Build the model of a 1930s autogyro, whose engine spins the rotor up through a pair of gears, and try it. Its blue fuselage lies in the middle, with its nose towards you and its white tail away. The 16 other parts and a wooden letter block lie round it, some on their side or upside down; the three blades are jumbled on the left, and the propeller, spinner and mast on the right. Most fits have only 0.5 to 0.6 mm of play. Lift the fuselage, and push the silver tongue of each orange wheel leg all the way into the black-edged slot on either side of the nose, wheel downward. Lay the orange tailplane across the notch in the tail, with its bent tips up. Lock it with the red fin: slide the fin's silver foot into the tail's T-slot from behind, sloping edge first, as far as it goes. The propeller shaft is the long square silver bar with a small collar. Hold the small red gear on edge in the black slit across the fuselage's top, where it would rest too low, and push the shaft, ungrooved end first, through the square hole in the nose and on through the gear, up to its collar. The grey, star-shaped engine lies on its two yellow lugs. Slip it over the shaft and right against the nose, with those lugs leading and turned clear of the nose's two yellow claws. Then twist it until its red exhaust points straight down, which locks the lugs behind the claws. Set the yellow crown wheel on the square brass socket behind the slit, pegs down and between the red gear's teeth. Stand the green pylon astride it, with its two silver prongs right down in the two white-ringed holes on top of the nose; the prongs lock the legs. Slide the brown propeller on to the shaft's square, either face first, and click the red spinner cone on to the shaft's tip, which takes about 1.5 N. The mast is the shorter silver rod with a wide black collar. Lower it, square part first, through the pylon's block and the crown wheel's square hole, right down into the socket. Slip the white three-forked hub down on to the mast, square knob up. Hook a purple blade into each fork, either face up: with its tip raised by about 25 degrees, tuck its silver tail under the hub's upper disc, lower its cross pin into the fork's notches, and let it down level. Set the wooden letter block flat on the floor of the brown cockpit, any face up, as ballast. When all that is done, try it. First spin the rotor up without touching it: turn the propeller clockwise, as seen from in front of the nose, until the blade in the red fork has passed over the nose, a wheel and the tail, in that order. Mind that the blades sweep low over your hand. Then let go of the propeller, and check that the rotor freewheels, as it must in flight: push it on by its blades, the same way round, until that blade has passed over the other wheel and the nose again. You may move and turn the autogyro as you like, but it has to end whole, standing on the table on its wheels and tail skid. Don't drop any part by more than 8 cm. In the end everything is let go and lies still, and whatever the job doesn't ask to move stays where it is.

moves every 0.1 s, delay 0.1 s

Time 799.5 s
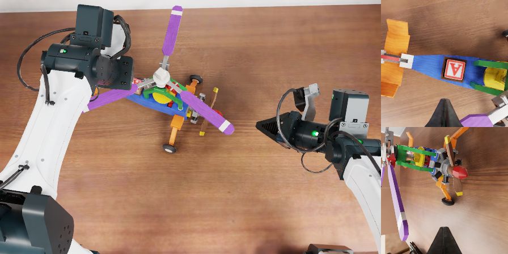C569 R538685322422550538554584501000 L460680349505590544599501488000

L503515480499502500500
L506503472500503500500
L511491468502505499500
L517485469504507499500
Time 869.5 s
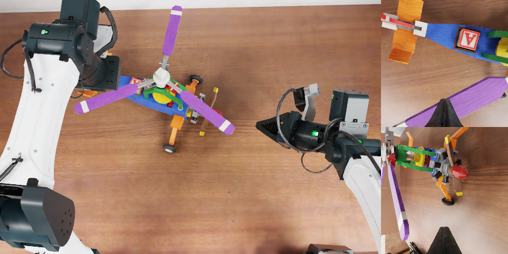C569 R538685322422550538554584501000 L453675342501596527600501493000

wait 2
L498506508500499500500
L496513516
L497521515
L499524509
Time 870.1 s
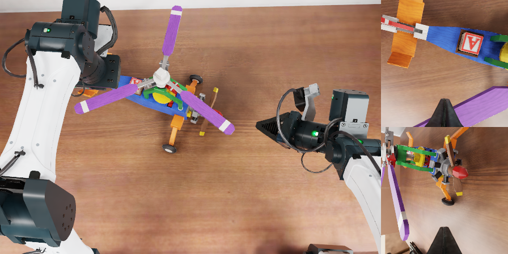C569 R538685322422550538554584501000 L452680346500596526600501494000

L502519493
L503515482
L507503473501503500500
L511489469504504500500
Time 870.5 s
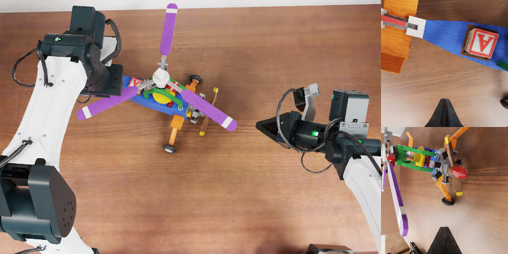C569 R538685322422550538554584501000 L452689343500598522600501494000

L516482468505506500500
L521484469505508500500
L523489471504509500500
L524491473504509500500
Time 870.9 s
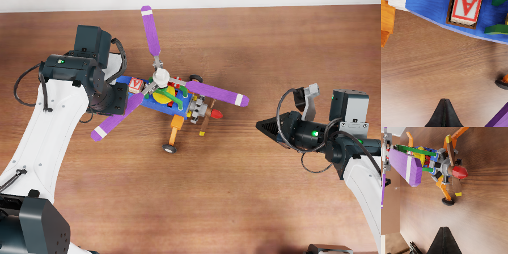C569 R538685322422550538554584501000 L457688331502597523599501488000

L522491479504508500500
L519490484504507500500
L516491488503506500500
L516491489503506500500
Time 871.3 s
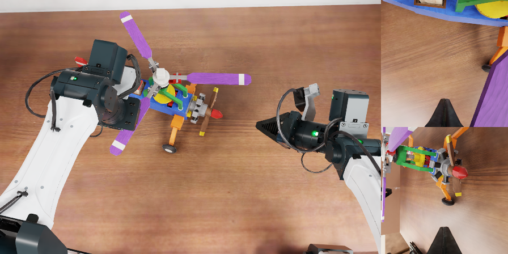C569 R538685322422550538554584501000 L464688325504597523598501479000

L516491489503506500500
L516490488503506500500
L513481489503505500500
L511472490503504500500
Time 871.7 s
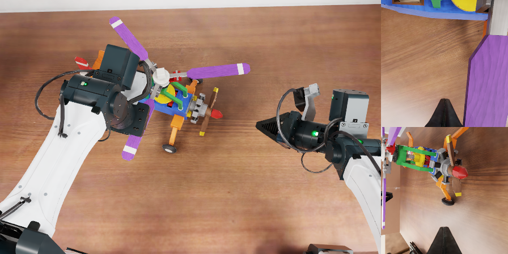C569 R538685322422550538554584501000 L468687323505597523596501473000

L507461495504503499500
L506449503507502498500
L505458505508501498500
L505472504507501499500
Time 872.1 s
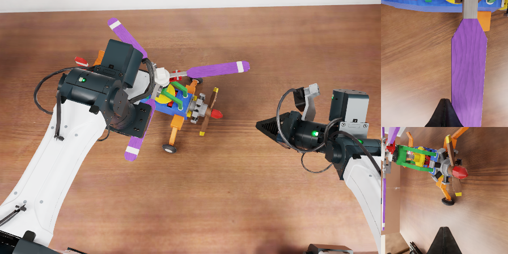C569 R538685322422550538554584501000 L469680321505598521596501472000

L504484500504501499500
L503485500504501499500
L503485501504501499500
L503485501504501499500
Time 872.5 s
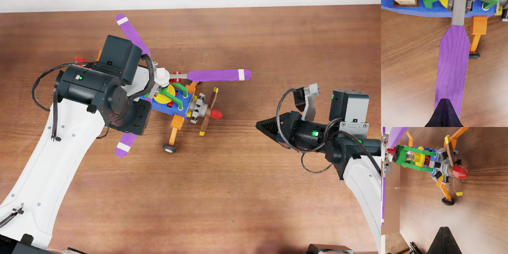C569 R538685322422550538554584501000 L469678321505597522596501471000

L503487501504501499500
L502491500503500500500
L500494499
L499497500
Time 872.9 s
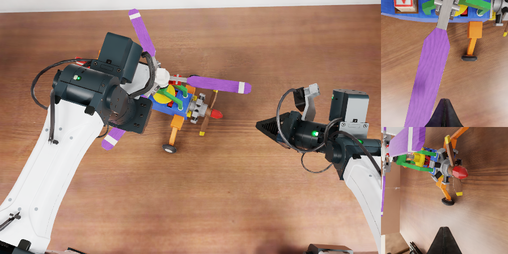C569 R538685322422550538554584501000 L470675321507597525595501470000

hold
hold
hold
hold
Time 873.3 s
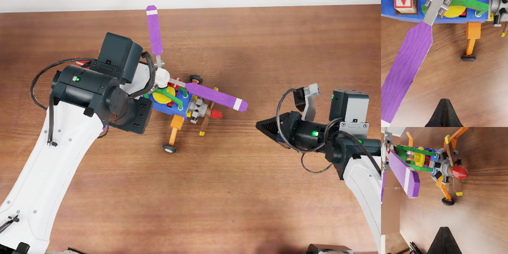C569 R538685322422550538554584501000 L471674321507596525595501470000

hold
hold
hold
hold
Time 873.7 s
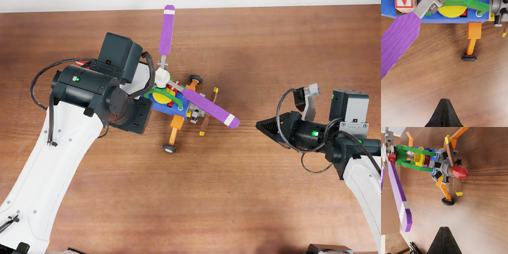C569 R538685322422550538554584501000 L470674321506596526596501470000

hold
hold
hold
hold
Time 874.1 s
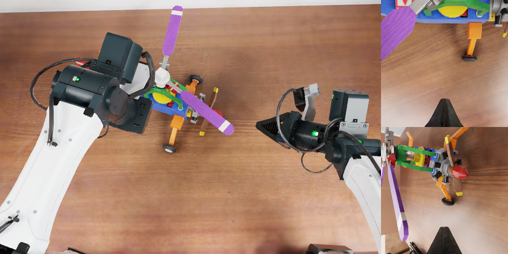C569 R538685322422550538554584501000 L470674321506596526596502471000

hold
L493490514500497500500
L487479529500494500500
L484487540501493500500
L484505538499493500500
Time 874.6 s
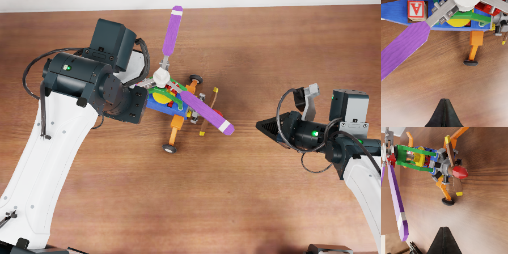C569 R538685322422550538554584501000 L468667328506596529597501476000

L487515529496495500500
L490513524497496500500
L493513519498497500500
L495515515
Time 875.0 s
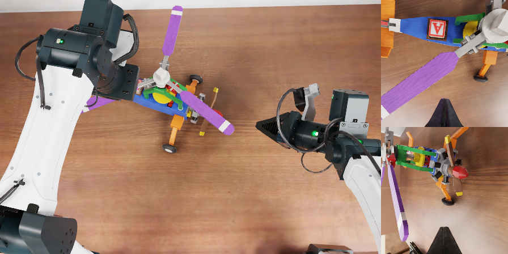C569 R538685322422550538554584501000 L464669335504596528598502482000

L496516513
L496515513498499500500
L496515511
L497515512498499500500
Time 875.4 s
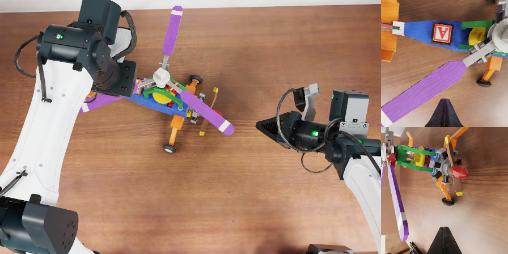C569 R538685322422550538554584501000 L462671338503596527599502484000

L497515512
L497514512499499500500
L498513509
L498511506
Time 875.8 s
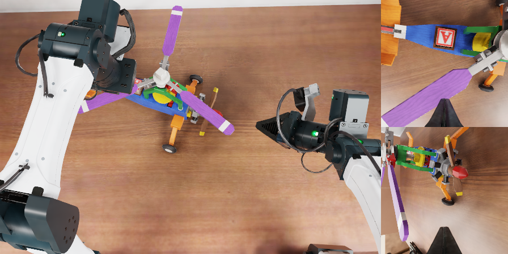C569 R538685322422550538554584501000 L462673340503596528599502485000

L499511505
L498511505
L499511505
L499511505
L499510503
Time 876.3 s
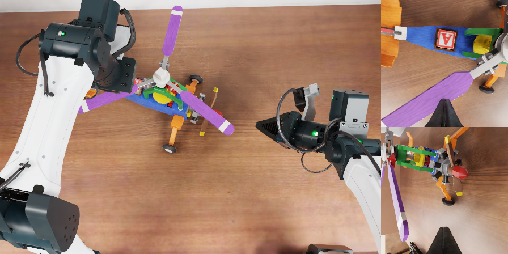C569 R538685322422550538554584501000 L462673341503596528599502485000

L499506501
L499504500
L500503499
L500503499
L500503499
L501503499
L500503499
L500502499
L500502499
hold
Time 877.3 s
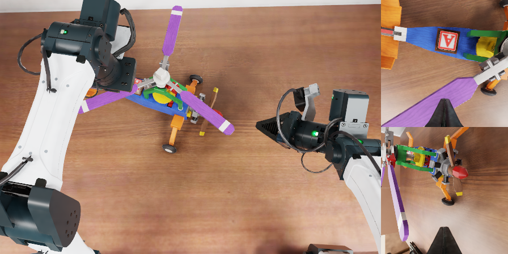C569 R538685322422550538554584501000 L461675342502596527599502485000

hold
hold
hold
L489488506500496500500
L478477513500493500500
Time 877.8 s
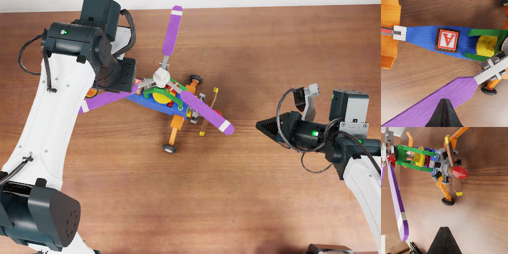C569 R538685322422550538554584501000 L461675342502597526599502485000

L475489518502492499500
L479507519504493499500
L489512510502496499500
L496520501
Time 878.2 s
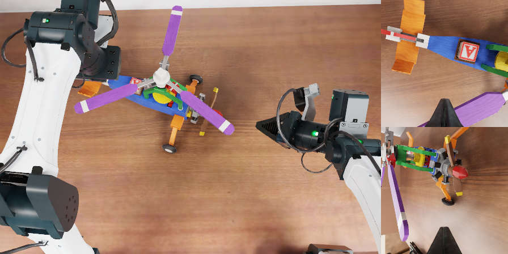C569 R538685322422550538554584501000 L452676347500596527600502494000

L500521500
L501523495
L501520490
L503507482501501500500
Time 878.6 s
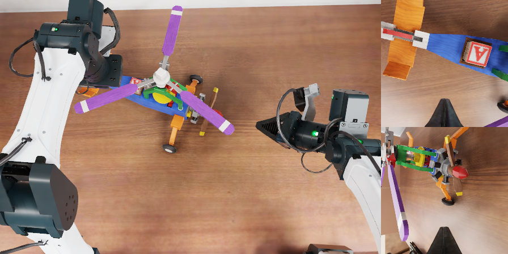C569 R538685322422550538554584501000 L452687347500597524600502494000

L505493475503502499500
L510483470505503499500
L514481469506505499500
L520485469505507499500
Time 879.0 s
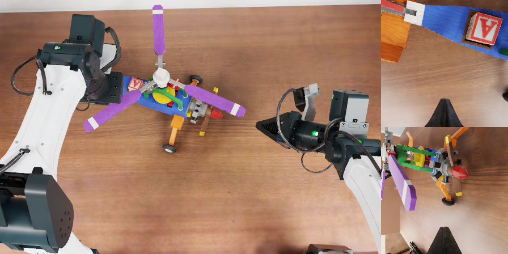C569 R538685322422550538554584501000 L452689339500597523600502493000

L523488469504508499500
L523489473503508499500
L523489477503508499500
L521489482503507499500
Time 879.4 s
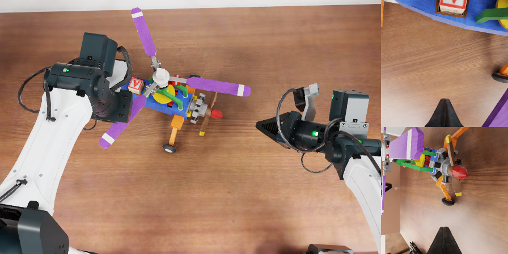C569 R538685322422550538554584501000 L460688329502597523599502484000

L518490485503507499500
L517490487503506499500
L517490487503506499500
L517489488503506499500
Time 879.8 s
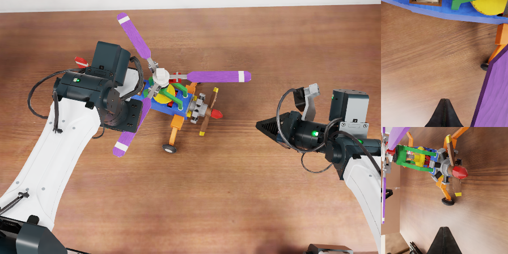C569 R538685322422550538554584501000 L465688325504597523597502478000

L517489489503506499500
L514479490503505499500
L512471491503504499500
L508459495504503498500
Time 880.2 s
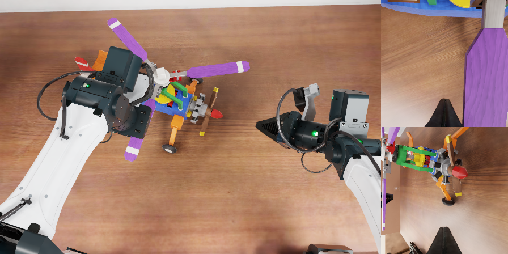C569 R538685322422550538554584501000 L468688321504598521596502473000

L507448503507502497500
L506457504507501497500
L506471503506501498500
L505483500504501498500
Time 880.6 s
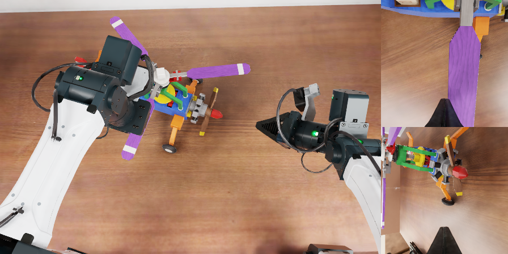C569 R538685322422550538554584501000 L469678321505597522596502472000

L505485500504501498500
L505485500504501498500
L505485500504501498500
L504486500504501499500
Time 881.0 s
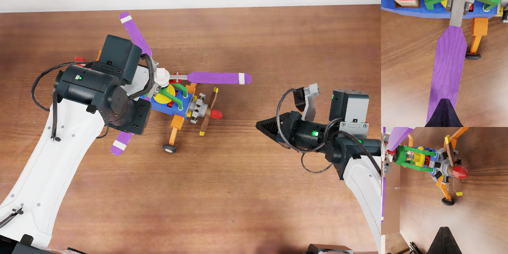C569 R538685322422550538554584501000 L469677321505597523596502471000

L502489500503500499500
L501493499
L500497500
hold
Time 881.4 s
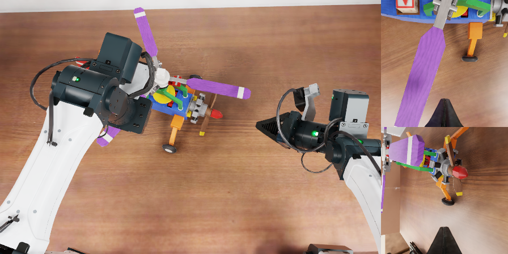C569 R538685322422550538554584501000 L470674321506596526596502470000

hold
hold
hold
hold
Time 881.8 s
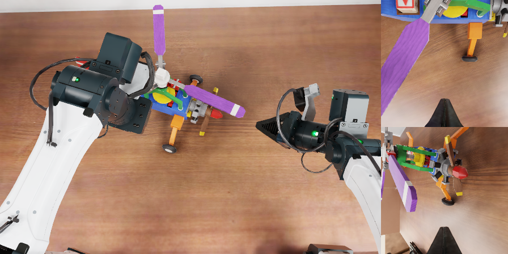C569 R538685322422550538554584501000 L470674321506596526596502470000

hold
hold
hold
hold
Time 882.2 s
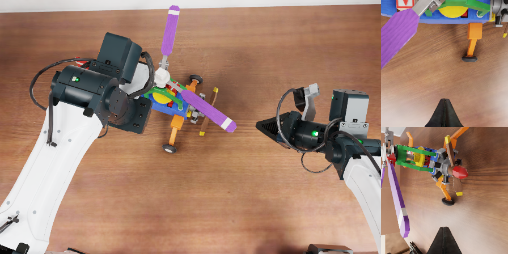C569 R538685322422550538554584501000 L470674321506596526596502471000

hold
hold
hold
hold
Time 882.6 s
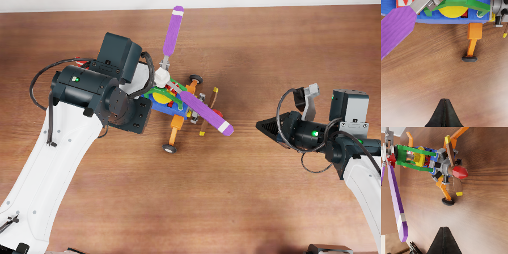C569 R538685322422550538554584501000 L470674321506596526596502471000

L495493512502498499500
L490485524505496499500
L486482534506494499500
L482495538505493499500
L482506538504493499500
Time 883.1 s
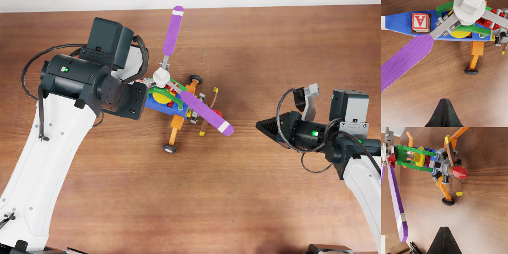C569 R538685322422550538554584501000 L468667330507594534597501477000

L484511535504494499500
L486510529503495500500
L489511523502496500500
L490512520502497500500
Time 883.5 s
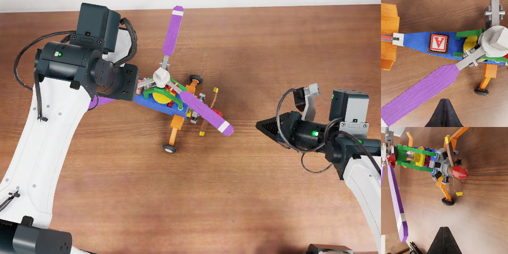C569 R538685322422550538554584501000 L464669339506592539598501483000

L491514517502497500500
L491515513
L492518509
L492522508497498500500
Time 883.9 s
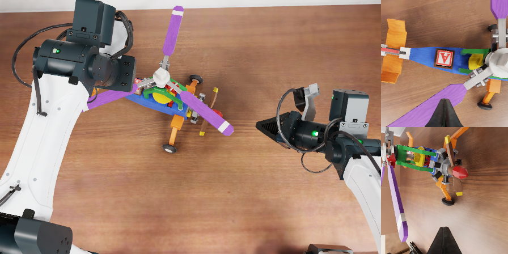C569 R538685322422550538554584501000 L463669344506590544599501485000

L492522508497498500500
L492523507497498500500
L493523505496498501500
L494522502496499501500
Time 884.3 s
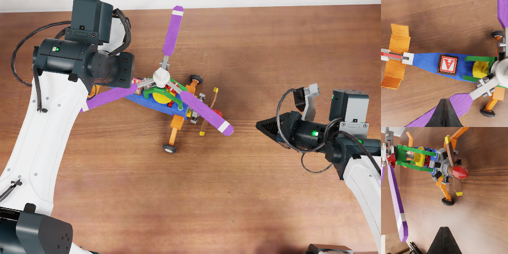C569 R538685322422550538554584501000 L462670347505589546599501486000

L494521500496499501500
L494519500496499501500
L494517499496499501500
L494516500496499501500
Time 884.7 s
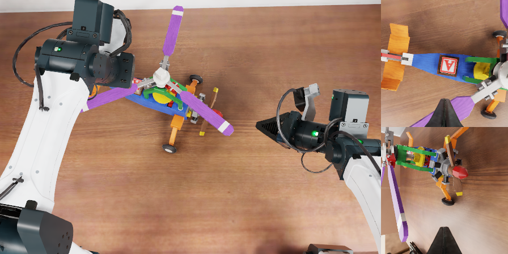C569 R538685322422550538554584501000 L462671347505589545599501486000

L495515500496499500500
L498510500
L499505500
hold
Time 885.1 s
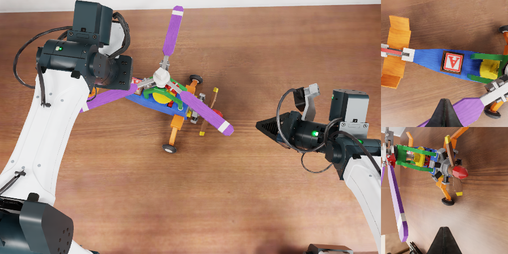C569 R538685322422550538554584501000 L460675347504591542599501488000

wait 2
L500507506
L499514511500500500500
L499524509
L499528502
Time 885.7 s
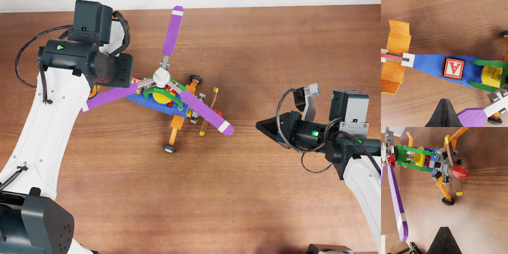C569 R538685322422550538554584501000 L460677350505590544599501488000

L500523491
L501516484
L504504475501503501500
L508492469503504500500
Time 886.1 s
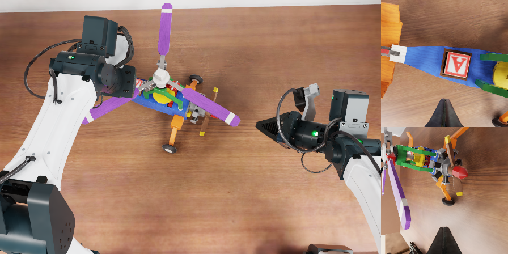C569 R538685322422550538554584501000 L459689347504592539599501488000

L513483469505506500500
L520483470505508500500
L521487474504508500500
L519490479503508500500
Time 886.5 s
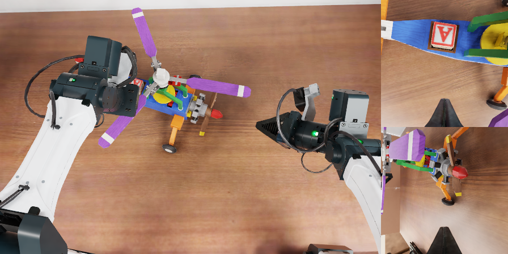C569 R538685322422550538554584501000 L463688337506592540599501483000

L516490484503507500500
L516490486503506500500
L516489487503506500500
L516489488503507500500
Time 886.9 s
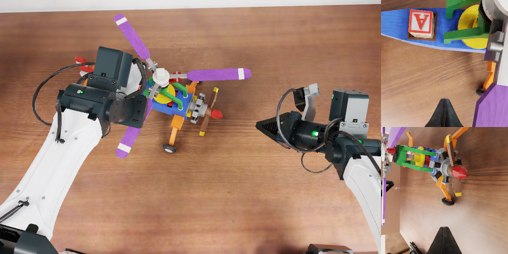C569 R538685322422550538554584501000 L468688332509592539597501477000

L513480490503505500500
L510471491503504500500
L507459495504503500500
L506446503507502499500
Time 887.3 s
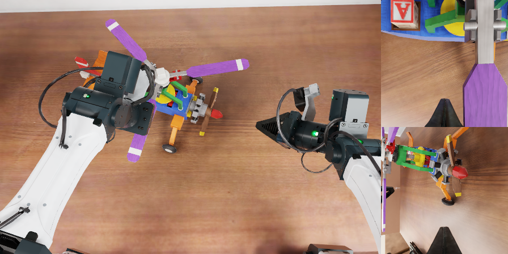C569 R538685322422550538554584501000 L471687328509593535596501473000

L505454505508502498500
L505468504507501499500
L504480500505501499500
L503481500505501499500
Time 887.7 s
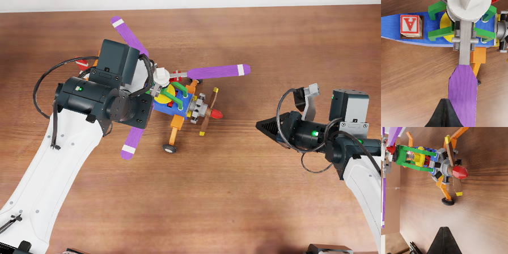C569 R538685322422550538554584501000 L471679329510592538596501473000

L503481501505501499500
L503481501505501499500
L503484500504501499500
L502489500503501500500
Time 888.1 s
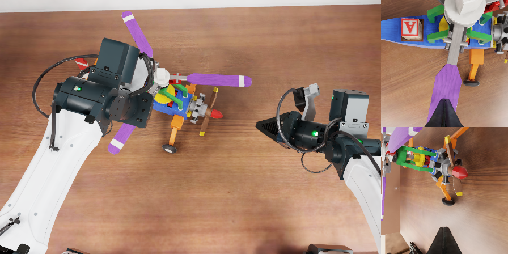C569 R538685322422550538554584501000 L472675329511591540596501472000

L500495500
hold
hold
hold
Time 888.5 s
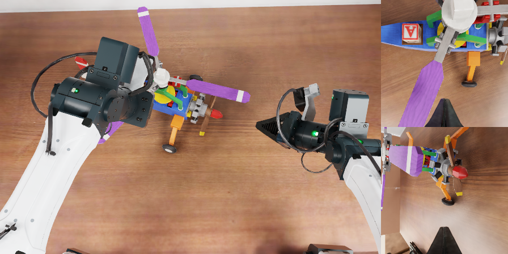C569 R538685322422550538554584501000 L472674329512590541596500472000

hold
hold
hold
hold
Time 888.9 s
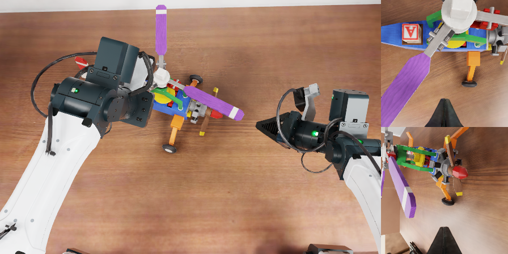C569 R538685322422550538554584501000 L472674329512590541596501471000

hold
hold
hold
hold
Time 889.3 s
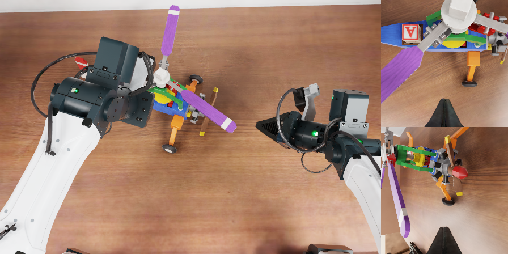C569 R538685322422550538554584501000 L472674329512590541596501471000

hold
hold
hold
L492490509500497500500
L484480519500494500500
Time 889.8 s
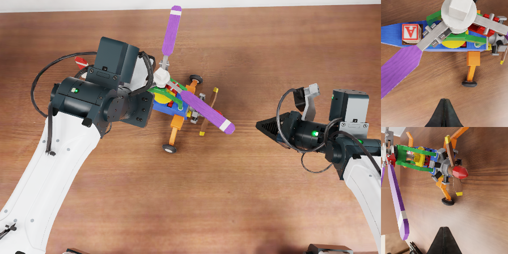C569 R538685322422550538554584501000 L472673329512591541596501471000

L480486527501492500500
L480502526499492500500
L483514520497493500500
L487514517498495500500
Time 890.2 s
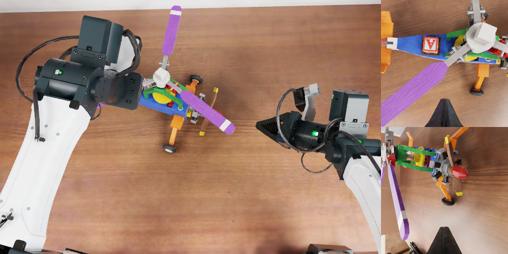C569 R538685322422550538554584501000 L466669336508590543598501479000

L490512514499496500500
L493511512500497500500
L494512511
L494514509499497500500
